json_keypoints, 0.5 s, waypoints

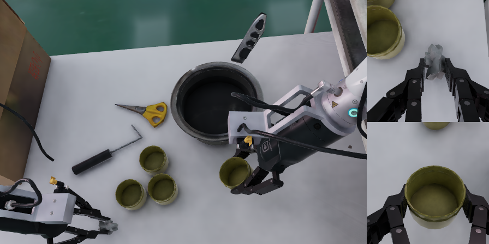R 336 3 94, -15 57 -81, 99 6 -13, 61. L 233 282 41, 1 -55 -83, -100 -4 1, 24. Camera 149 -2 701, 44 17 -88, 8 -99 -15
{"right": {"points": [353.5, -64.9, 191.4, 296.1, 0.7, 99.6, 375.8, 5.6, 88.7]}, "left": {"points": [231.8, 348.5, 140.7, 211.4, 281.5, 40.8, 255.3, 283.1, 40.4]}}

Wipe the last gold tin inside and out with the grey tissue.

{"right": {"points": [353.5, -64.7, 191.6, 301.5, 1.1, 98.9, 370.3, 5.3, 89.5]}, "left": {"points": [283.0, 245.8, 173.3, 258.4, 169.2, 82.4, 295.3, 170.5, 78.9]}}
